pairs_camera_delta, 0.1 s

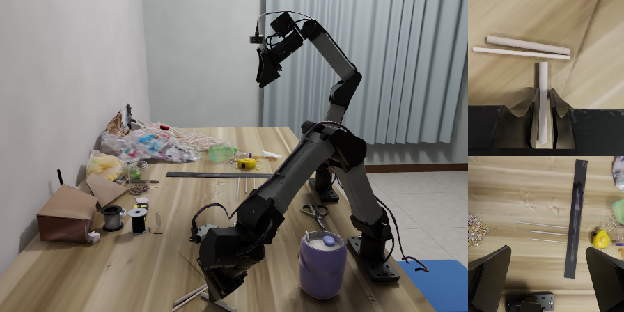R 94 -270 1378, -79 59 19, -6 -38 92, 87. L -46 318 883, -55 55 63, 60 -25 76, 12. Camera 597, 0 -95 -31

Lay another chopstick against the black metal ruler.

R: position x=+0 y=+0 z=+0 rotation rx=-0.1 ry=+0.0 rz=+0.1 | L: position x=+0 y=-5 z=-2 rotation rx=-0.1 ry=+0.0 rz=+0.0 grip=-12
